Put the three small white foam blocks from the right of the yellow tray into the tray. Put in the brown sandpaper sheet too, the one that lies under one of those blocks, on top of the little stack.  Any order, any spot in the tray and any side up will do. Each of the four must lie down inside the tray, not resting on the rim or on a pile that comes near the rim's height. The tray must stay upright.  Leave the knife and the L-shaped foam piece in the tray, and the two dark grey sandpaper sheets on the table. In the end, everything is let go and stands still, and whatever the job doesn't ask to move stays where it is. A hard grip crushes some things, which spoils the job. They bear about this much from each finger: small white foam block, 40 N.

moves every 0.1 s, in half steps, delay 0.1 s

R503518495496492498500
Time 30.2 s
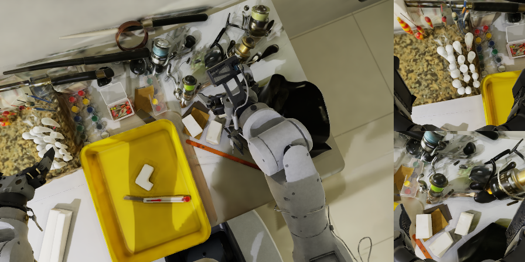C584 R515681303459561568586501550121e573672194 L404671260482558580598500522121e441668142

R504534491492484494500
R511550490483466483486
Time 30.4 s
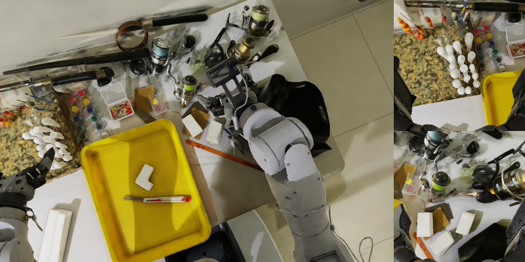C584 R515684302456563564583502555121e574672196 L404671260482558580598500522121e441668142

R510550489477450478486
R518540500478446472482
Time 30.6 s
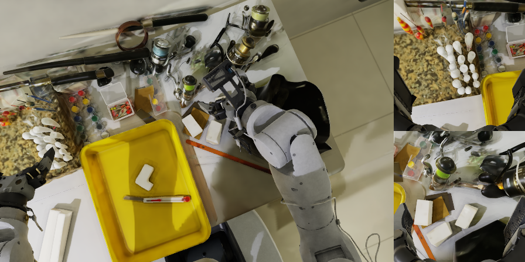C584 R515690299450572548571502570109e578671202 L404671260482558580598500522121e441668142

R517534501481446469489
R513530501484446468485e556452612
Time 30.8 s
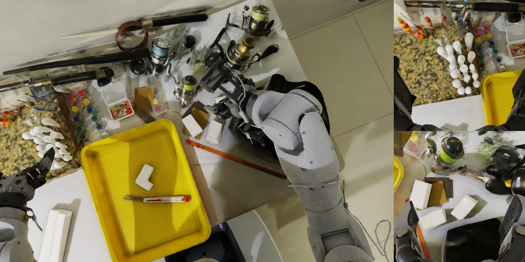C584 R516694298450580532556502583099e582668212 L404671260482558580598500522121e441668142

R511530501487446467490e553442613
R521532503492444461486
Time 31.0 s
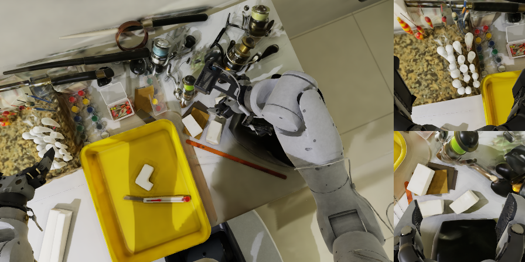C584 R516697297453587517538502593091e586663222 L404671260482558580598500522121e441668142

R515532501494444462491
R507532499495444463488e519426597
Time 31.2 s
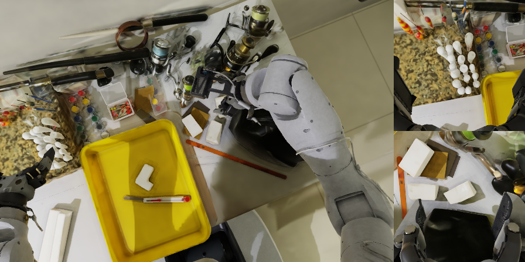C584 R517701296462592506518501598083e588657232 L404671260482558580598500522121e441668142

R515536501501444461493e512422592
R520546500504448462495
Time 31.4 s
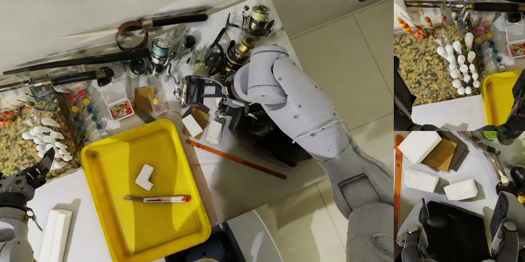C584 R518705295475597499497501600076e589651240 L404671260482558580598500522121e441668142

R517554497506454468500
R505544494502474481500
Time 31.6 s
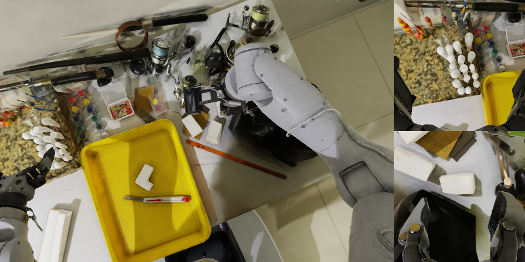C584 R520710295487599498480499598075e587649244 L404671260482558580598500522121e441668142

R499532493501492494500e501484516
R501516498e509482513
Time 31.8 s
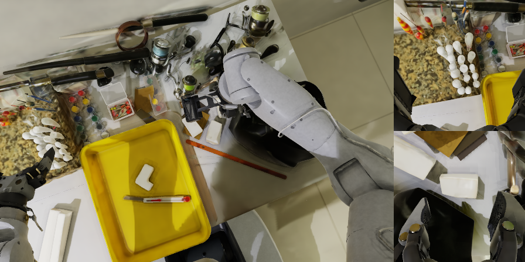C584 R518714294489599497477500597075e587648245 L404671260482558580598500522121e441668142

R510506502
R505500504
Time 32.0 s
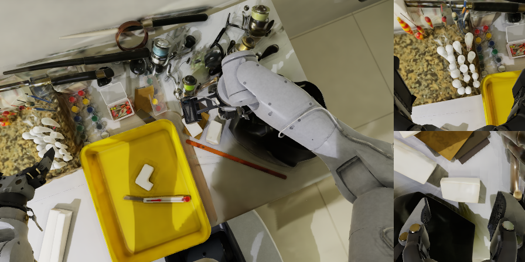C584 R520714294490599498476500597075e587646246 L404671260482558580598500522121e441668142

hold
hold
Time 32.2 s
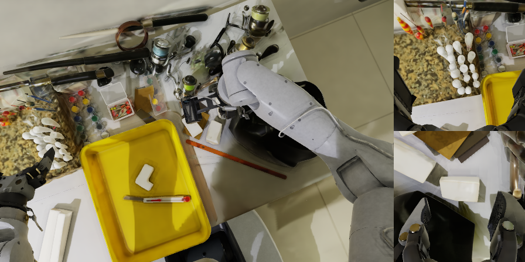C584 R520714294490599498477500597075e587646246 L404671260482558580598500522121e441668142

R502516501
R504534500
R503548495
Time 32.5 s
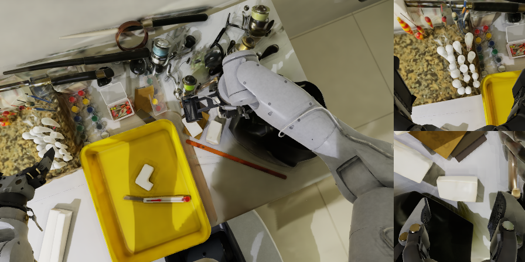C584 R520717295490599499477499597075e587647246 L404671260482558580598500522121e441668142

R502554492e498492508
R499542493e501482516
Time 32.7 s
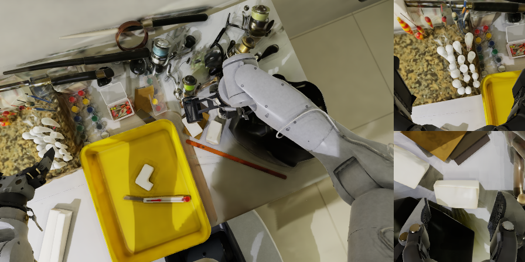C584 R519723294488599498477500597075e587647246 L404671260482558580598500522121e441668142

R510524502
R505508504501500498476
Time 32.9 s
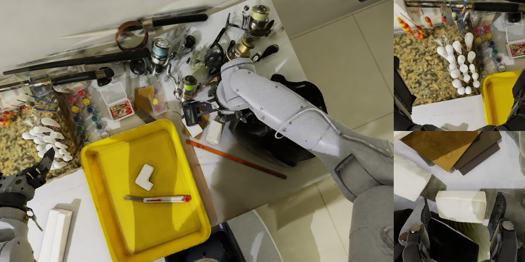C584 R520725294490599498477500597075e587646247 L404671260482558580598500522121e441668142

R502504501500500500476
R500500500500500500485
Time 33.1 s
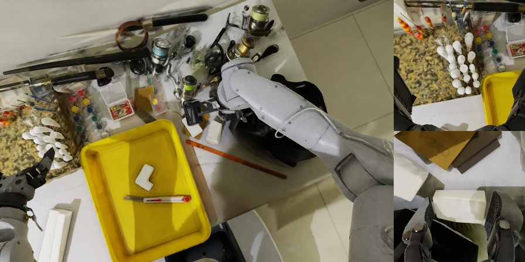C584 R520726294490599498477500597058e587646247 L404671260482558580598500522121e441668142

R500500500500500500493
R500500500500500500494
